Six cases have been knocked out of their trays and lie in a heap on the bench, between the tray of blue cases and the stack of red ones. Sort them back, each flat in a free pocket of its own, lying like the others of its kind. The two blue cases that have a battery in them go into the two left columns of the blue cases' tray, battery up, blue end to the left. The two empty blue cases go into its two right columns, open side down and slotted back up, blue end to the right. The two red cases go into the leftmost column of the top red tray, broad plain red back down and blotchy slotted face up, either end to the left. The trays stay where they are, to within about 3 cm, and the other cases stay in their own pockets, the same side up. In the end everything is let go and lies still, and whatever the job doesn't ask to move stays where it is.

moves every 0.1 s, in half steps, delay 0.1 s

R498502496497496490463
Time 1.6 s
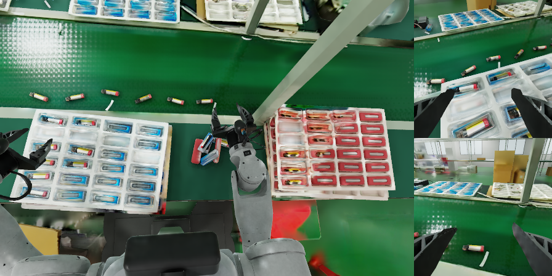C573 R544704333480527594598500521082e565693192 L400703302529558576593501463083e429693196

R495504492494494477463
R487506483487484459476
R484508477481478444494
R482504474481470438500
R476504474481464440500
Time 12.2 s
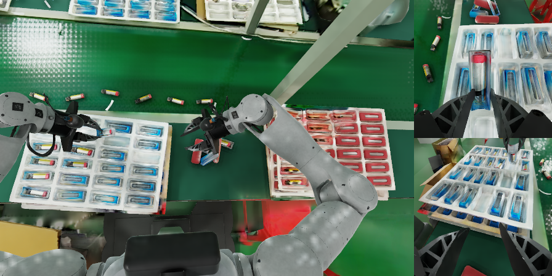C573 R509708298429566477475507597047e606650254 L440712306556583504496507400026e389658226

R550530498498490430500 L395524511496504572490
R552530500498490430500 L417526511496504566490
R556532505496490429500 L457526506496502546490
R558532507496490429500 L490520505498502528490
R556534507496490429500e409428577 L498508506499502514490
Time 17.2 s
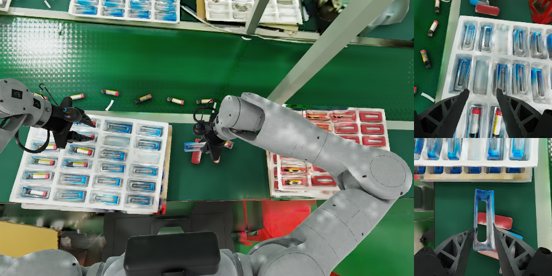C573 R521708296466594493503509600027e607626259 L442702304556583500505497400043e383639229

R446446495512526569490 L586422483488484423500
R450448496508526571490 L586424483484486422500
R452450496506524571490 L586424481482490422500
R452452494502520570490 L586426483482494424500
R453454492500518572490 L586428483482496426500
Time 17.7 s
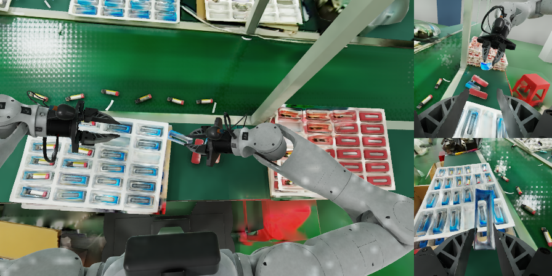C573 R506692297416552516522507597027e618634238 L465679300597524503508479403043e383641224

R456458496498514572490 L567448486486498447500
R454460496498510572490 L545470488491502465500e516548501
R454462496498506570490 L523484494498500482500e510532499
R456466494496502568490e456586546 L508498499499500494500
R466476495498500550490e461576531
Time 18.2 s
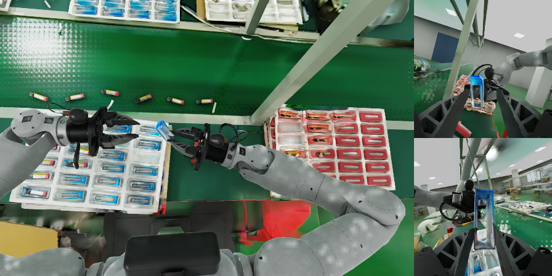C573 R494678296404487525522522595027e615643242 L478669298599488503500469405043e386651226

R476484498497500534490
R490492501501500516490
R496500500
hold
hold
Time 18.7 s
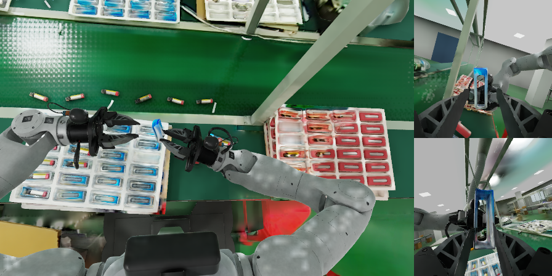C573 R490675296409468525517527595027e609654247 L478669298599489503499469405043e386651226

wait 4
L514498499
L530496501500498500500
L548494500
L558494499
L546494498
L530494499
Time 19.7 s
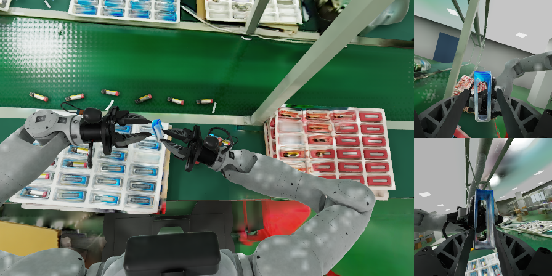C573 R490675296409468525517527595027e609654247 L487668299599489504501470405043e387653228

L514498499498500500470
L506500499498500500470
L502500498500500500482
L500502500500500500489
L500502500500498500489
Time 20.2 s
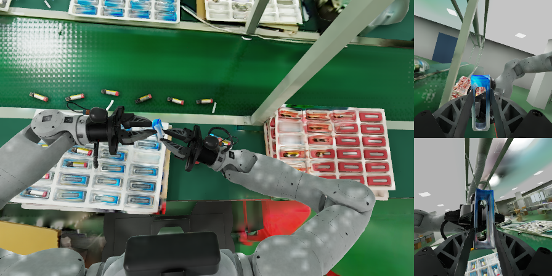C573 R490675296409468525517527595027e609654247 L490667298599489504500469405024e388654228

L500502500500498500489
L500502498
L500502498
L500502500
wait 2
R500500500498500500516
R500500500498500500516
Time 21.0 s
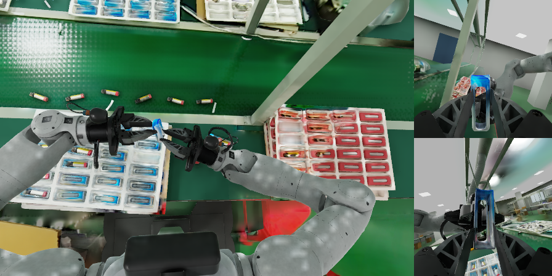C573 R490675296409468525517527595029e609654247 L490667299599489505501469405024e388654228

R500500500500500502511
hold
hold
hold
hold
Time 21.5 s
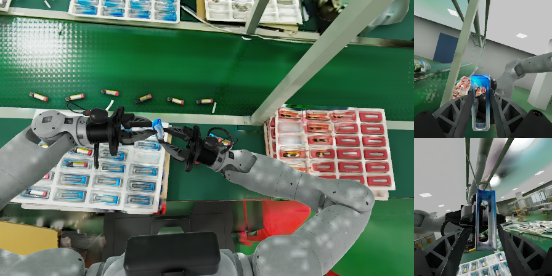C573 R490674296409467525516527595041e609653246 L490667299599489505501469405024e388654228

R514506497
R527510494
R560520499495500494511 L488504499500500502490
R584526503489498491511 L476508500501500506490
R605528519481496484506 L457532504506500529490
R616528532474494480500e535454443 L447552508510500547490
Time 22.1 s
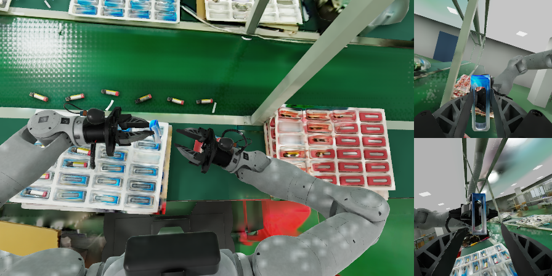C573 R504679295407473525515533593052e614648240 L487670298600494504502470405024e387652227

R623524542472498478500e529456446 L443564513515500561490
R623522544472498478500 L447572516516502572490
R623522542472498478500 L448572516518506574490
R625520547474500478500 L450568516518510574490
R621520544474502478500 L451568514514512573490
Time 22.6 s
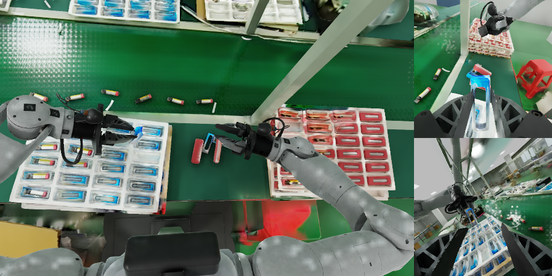C573 R534686304403499524520555581052e620638230 L472690300585553504512487402024e384644228

R619520544474502478500 L455566514512514571490e515516541
R589514534481502484500 L459566515510518573490e524522554
R560508527489504489500 L463566513508520571490
R525504510494500496500 L469564513506520569490
R508498505 L475564512504520567490
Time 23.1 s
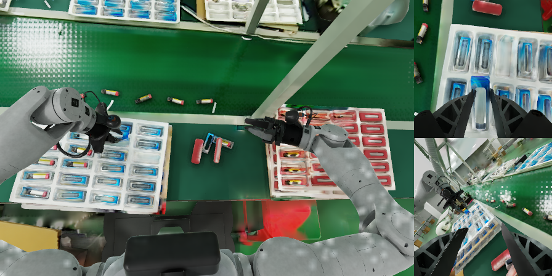C573 R557691312405517524530566569052e620636229 L458711303531595501502500400024e389646239

L491546509502518546490
L499530506499512530490
L499514506501504516490e515482531
L504502502e505482514
L498494506
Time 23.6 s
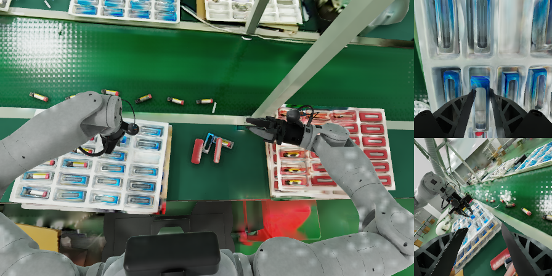C573 R557690312405517524529566569052e620636230 L455721304499600500492500400024e396645252

L500496502
hold
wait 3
L500506500
L502512500
L502522498
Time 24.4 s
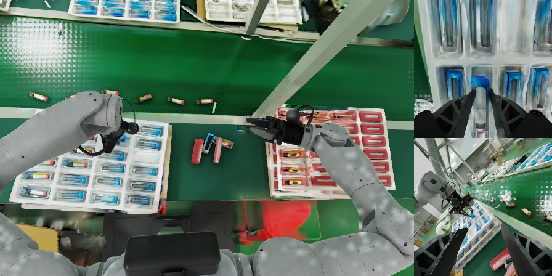C573 R557690312404517524529566569052e620636230 L455720304499600501492501400024e396644253

L502530496498500498490e503496506
L502532494e503494506
L496526500
L498520502
L502518498
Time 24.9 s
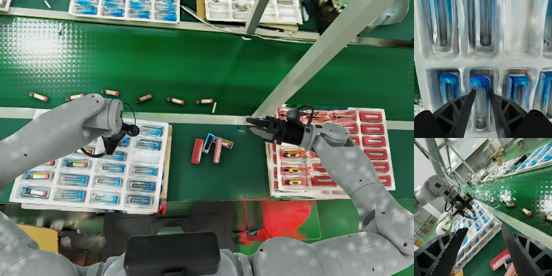C573 R557690312404517524529566569052e620636230 L455727304500600501492501400024e396644253

L502512496
L502506496
L502502498
hold
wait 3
R513500493496500498500 L500502498498500500514
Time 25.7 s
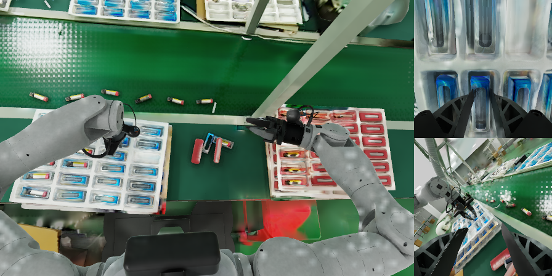C573 R557690312404517524529566569052e620636229 L455728304500600500492500400024e397645253

R523500486492500495500 L500500500498500500507
R550498480483498491500 L502486500
R566496477475498488500 L502472500
R561494493481500490500 L526456502504514500509
R542496500487500493500 L548446504506526499509e510464525
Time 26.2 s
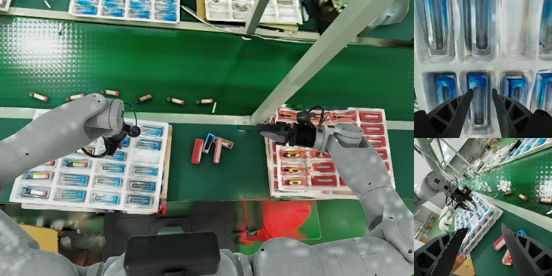C573 R567690308405527519533573560052e621634227 L456725303500600499490499400033e398644255

R520498502494500496500 L590460502510546497506e530470545
R506498502 L616474506514558497500
L635486497514566497500
L637490497514568497500
L637496495516568501500
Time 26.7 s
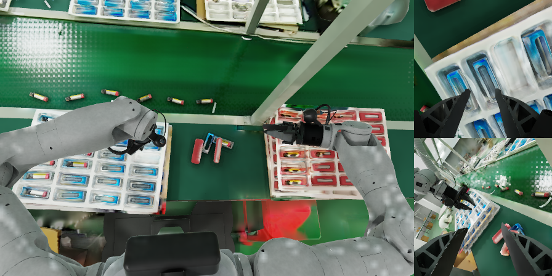C573 R571690308406530517534574558052e621633227 L482719303504600508446509416040e408640266

L637498497518566502500
L639502496516566503500
L637506497516566505500
L637510497518566505500
L637514495519564508500
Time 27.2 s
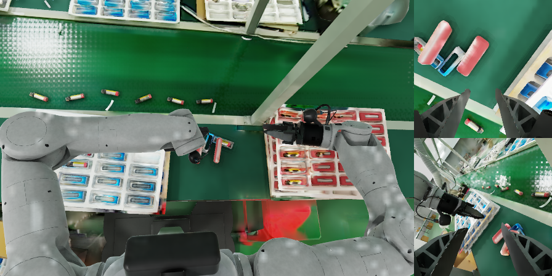C573 R571690308406530517534574558052e621633227 L516720302510598518408516464040e433640279

L621518496521562510500e615488516
L604522499521562510500
L562520505515546507500
L532516505512530505500
L507508507508514505500
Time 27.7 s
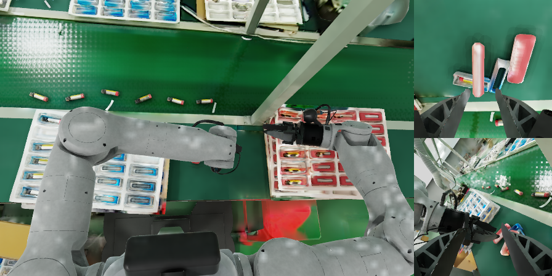C573 R571690308406530517534574558052e621633227 L541725302515595527402511516040e456639282

hold
L499498506
L499498506
L500498504
hold
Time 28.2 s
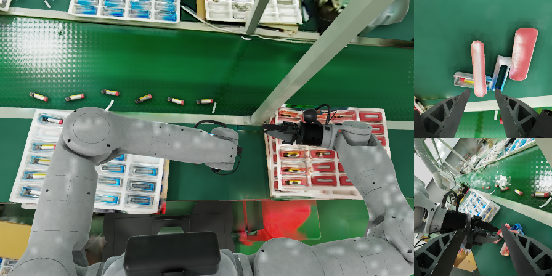C573 R571690308406530517534574558052e621633227 L542726302515595529402509520040e457638282

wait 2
L502510504502496500500
L505520506504494500500
L508538505504492502500
L511550507504492502500
L509546507
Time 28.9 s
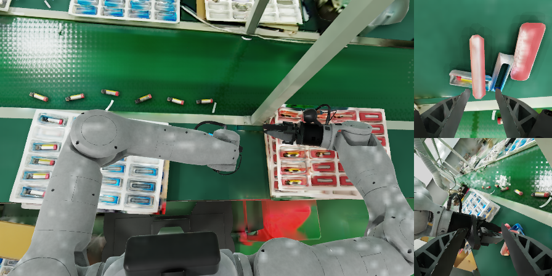C573 R571690308406530517534574558052e621633227 L543731305512594533402507516040e460640281

L506538504
L504524502
L502516500
L502508498498502498470
L500506498498500500470
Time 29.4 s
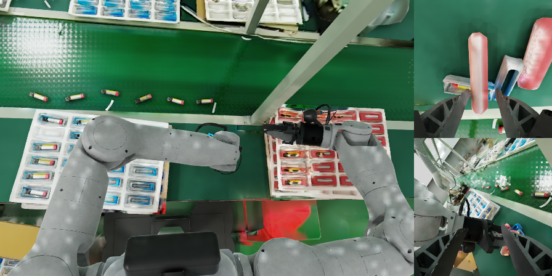C573 R571690308406530517534574558052e621633227 L544737306512594533401507515034e464644280

L500504498498500500482
L500502498500500500490
L500502496500500500490
L500504496500500500490
L500504498
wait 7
L498486496
L497472494
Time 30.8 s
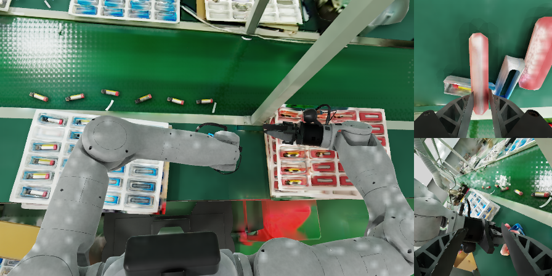C573 R571690308406530517534574558052e621633227 L544737306512594533401507515020e463644280

R489506491495496494500 L497438494503496492490
R477512484491492487500 L494414496505490486490
R450518470486484479500 L487406493509478467490
R433526458478476470500 L481408492512468447490
R422526453476472470500 L469418487509464437490e363534480
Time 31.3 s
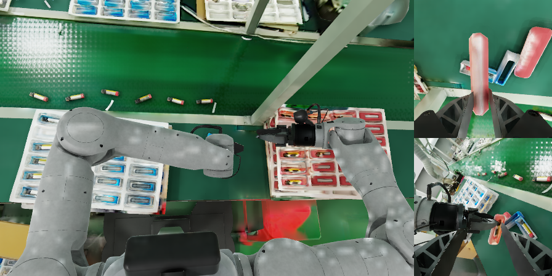C573 R565694303410544506540575553052e621633227 L543720303524589539403525504020e452640281

R421524457478472472500 L469424483508464430490e363558460
R441518467484476481500 L474450480501474446490
R458510478489484487500 L479470484497484466490
R481506490495492494500 L490482497500490482490
R492500497 L494496498501498494490
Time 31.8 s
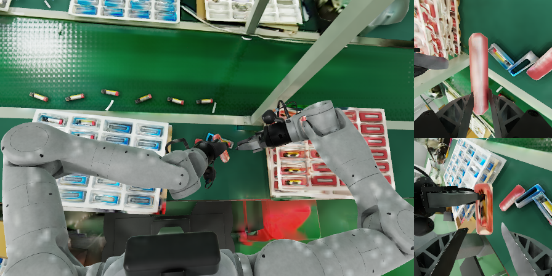C573 R550700294422560482546575549052e620634233 L538706300550569552425565485020e427648275

hold
hold
hold
hold
R486510497502500498500
R475520492504498496500
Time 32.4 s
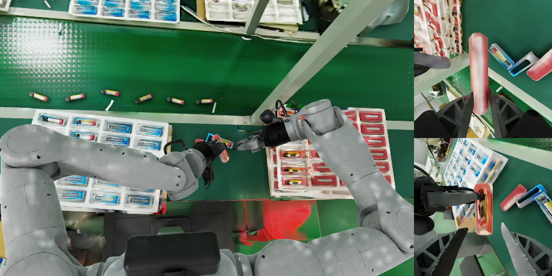C573 R550700294422560482546574549052e619634234 L537705300551568552426566485020e425649274

R459530485504496498500
R451536486504496498500
R463528485
R477518488
R490510495500500500470
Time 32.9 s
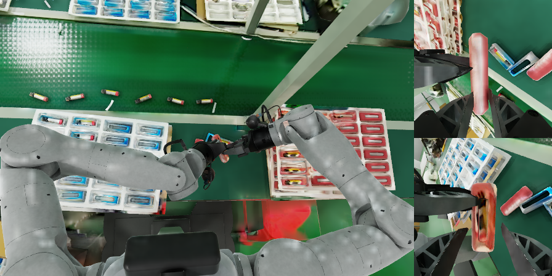C573 R541707292424562482546571553052e619636235 L537705300551568552426566485020e425649274

R494504496498500500470
R498500498498500500482
R498502498500500500490
R498502498500500500490
R500500498500500500490
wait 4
L500500502500498500516
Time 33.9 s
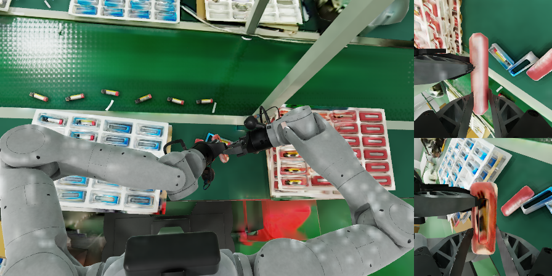C573 R540707292424562482546571553032e619636235 L537705300551568552426566485020e425649274

L500500502500498500516
L500500500500500500511
hold
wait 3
L491490493
L483478487500500502500
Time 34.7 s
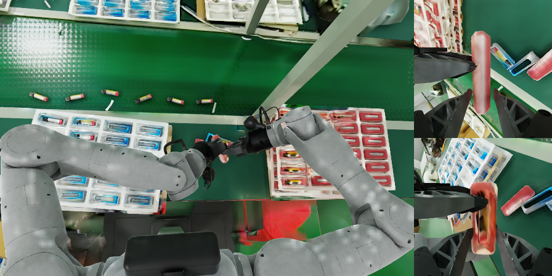C573 R540708291424562482546571553032e619636235 L537705300551568552427566485034e425648274

R512494505 L456460492497494514509
R524486506502498498490 L434446502494490526509
R557476515515492489490 L442446517498492526505
R582470523524486482490 L456458526498492522500e503454510
R602468533532480477490 L478478518499496512500e503474506
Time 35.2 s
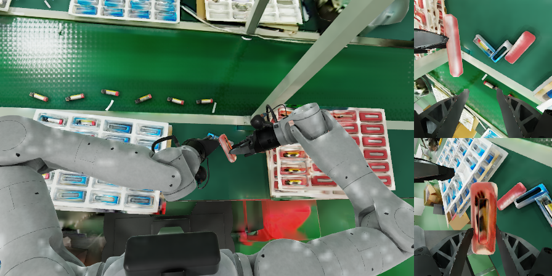C573 R549705292429568482547565559032e620634233 L524696299535579551417551477043e423639276

R610470533537474471490 L497490508
R614476534535470469490
R614480534535468469490
R614488534531466468490
R616492532529466468490 Le504484504
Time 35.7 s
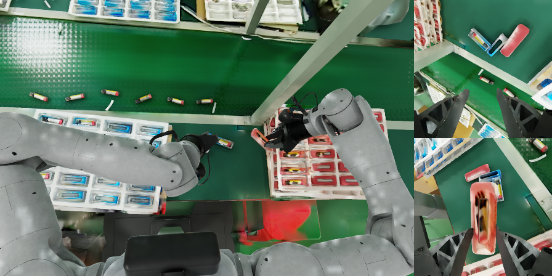C573 R579700300455589490540530587032e621630229 L523694301532580551416549476043e423636276

R614500534525464466490 Le504484504
R614506532523464466490 L500496502
R594518526519464465490
R579526521517464465490
R543528510510472475490
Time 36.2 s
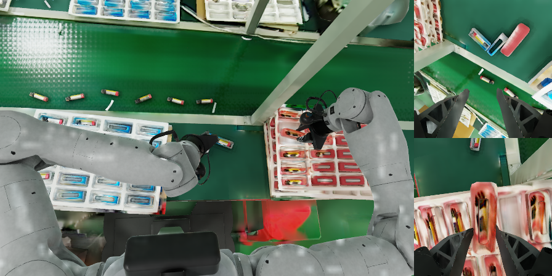C573 R607703307488599500512501599032e621629229 L523694301532579552416549477043e423634277

R518526502505482482490
R502516500503490492490
R498506498
hold
hold
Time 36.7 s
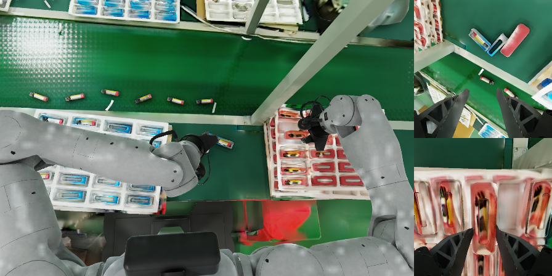C573 R612707308498600504500496600032e621629228 L523694301532580552416549477043e424635277

R496506498 L512516505490492497500
R492512495498500500490 L521532510478484494500
R493524493 L543562518459470489500
R492532495498498500490 L560584525443456485500
R494534496 L570598526437448489500
R496532498 L572602526434446492500
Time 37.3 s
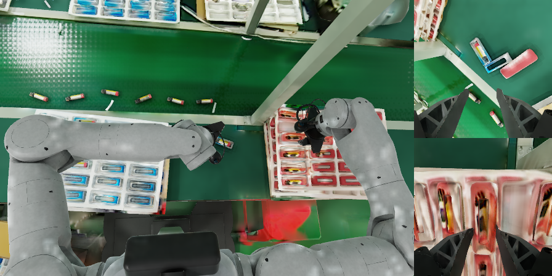C573 R611712307498600503500497600032e621630228 L532708305528591531430541441043e435645278

R498526498 L569598520436446497500
R498518500 L563594517440446503500
R498510500 L544568506455460504500
R498504500 L528544498470474503500
L512522497484488503500
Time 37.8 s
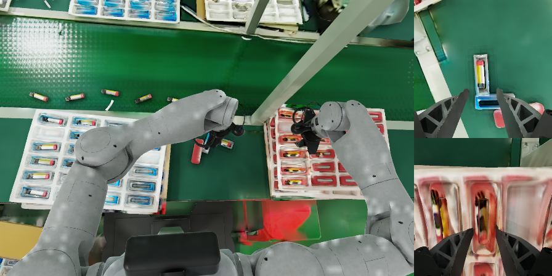C573 R610716307498600502500498600032e621631229 L545729311522597496465504407043e461657276

L506508497496496500500
L502500496
hold
L496502500
L498502500
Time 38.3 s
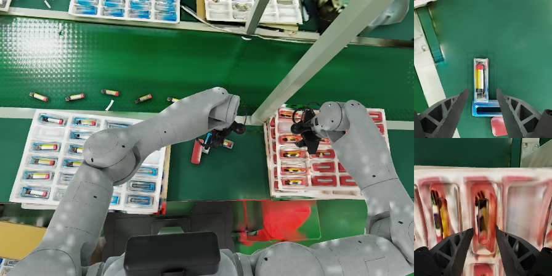C573 R610716307498600502500498600032e621631229 L547730310522597493468500405043e465657275

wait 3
R500500500500500500514 L502512500502500502500
R500500500500500500505 L504524498504502502500
R500488500 L510540495506504501500
R500474500 L513550493506504501500
R500448502 L511548491
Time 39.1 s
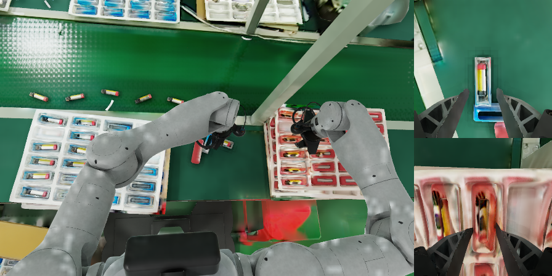C573 R610715307498600502500498600036e621630229 L547736311521598496467503406043e466659274

R502432504 L511538491
R501440506 L506524495
R502456504 L504516496
R502478502 L504508498500500500471
R504490502 L504502498500500500471
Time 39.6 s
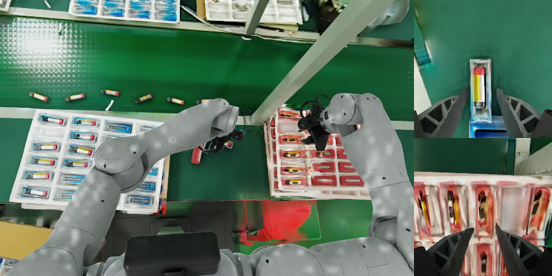C573 R610704307498600502500498600036e621629228 L549743310521598496467503406037e469662271

R504496500 L502500498500500500483
R502496500 L502500500500500500489
L502500500500500500489
R502496502 L502500500500500500489
R502498502
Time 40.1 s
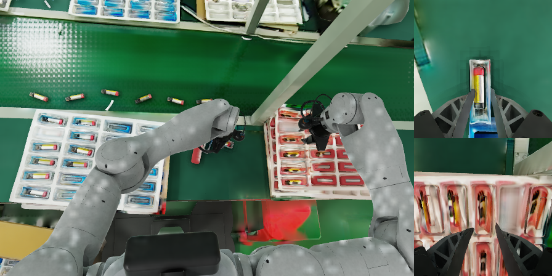C573 R610703307498600502500498600036e621629228 L549743310521598496467503406026e469662272

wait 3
L498484500
L498470500
L488444505
L479426506
L445426509
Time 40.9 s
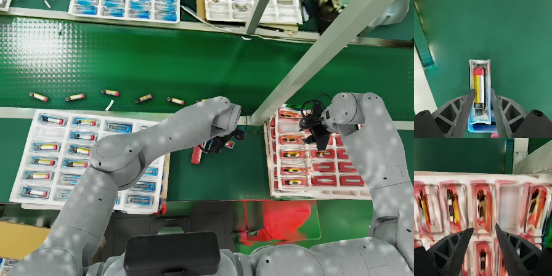C573 R610703307498600502500498600036e621629228 L548736308520598495467502406026e465660273

L415438507502496498490
L385452510500492498490
L375456508500494498490
L367460507500494500490
L367462505500492500490
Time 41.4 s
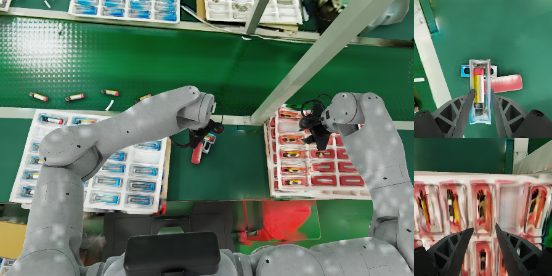C573 R610703307498600502500498600036e621629228 L524722309522597495469503405026e440656275

L367464507500492500490
L367466505500492498490e387460462
L365470505500492498490e391456455
L359474508502492502490
L361478504500492500490
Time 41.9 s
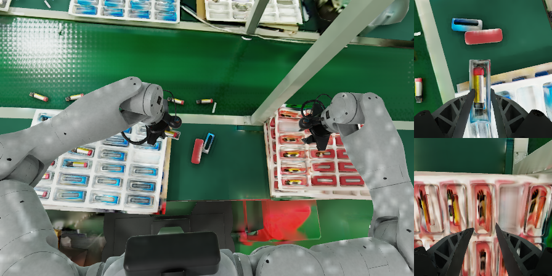C573 R610703307498600502500498600036e621629228 L492715309524597496474502403026e412648266

L365480503500492500490
L363486503500492500490
L366492499498492500490
L362498498498490500490
L362500498498490500490
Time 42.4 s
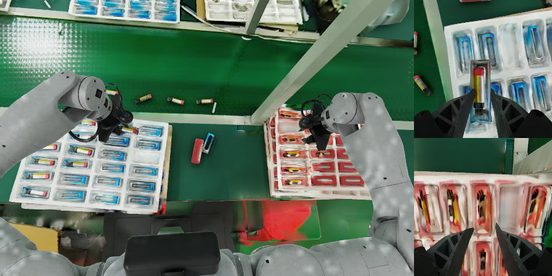C573 R610703307498600502500498600036e621629228 L458711309525597497479502402026e394642250

L362504498498490500490
L364508499498492500490
L362512498498492500490
L364512497498490500490
L364514497498490500490
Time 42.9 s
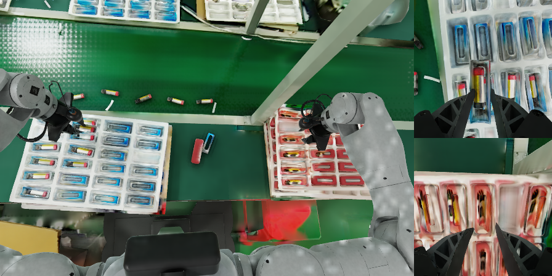C573 R610703307498600502500498600036e621629228 L425713309526596497483502401026e386638237

L366518497498490500490
L384526498498490500490
L402532496498490500490
L442530495498492498490
L474528498498494498490
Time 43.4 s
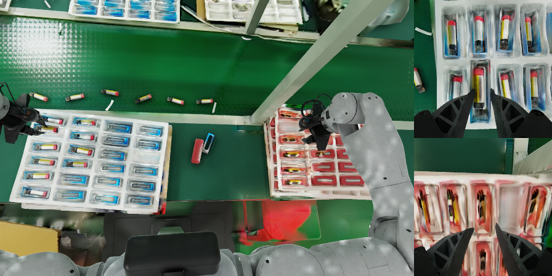C573 R610703307498600502500498600036e621629228 L396718309527596498490501400025e385637234

L496516500
L500506498
hold
hold
L502508500
L502514500
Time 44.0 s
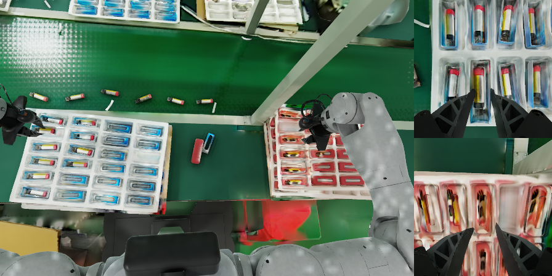C573 R610703307498600502500498600036e621629228 L394721309528596498492501400025e385638235

L502524498
L500530498498502500490
L500532498
L500532500
L500524498
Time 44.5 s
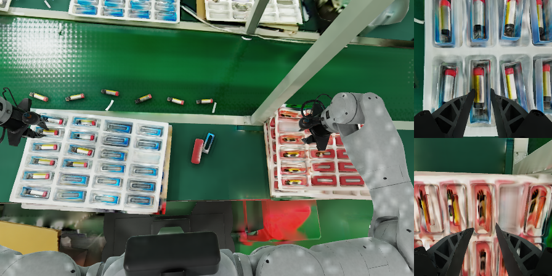C573 R610703307498600502500498600036e621629228 L394728309528596498491500400025e386641236

L500518496
L500508498
L500504498
hold
hold
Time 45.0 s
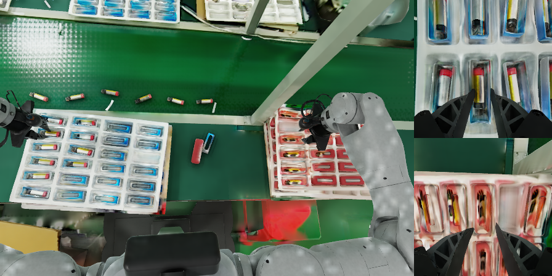C573 R610703307498600502500498600036e621629228 L394730309528596497491500400025e387642237

L498500500500500500514
L498500500500500500507
hold
hold
hold
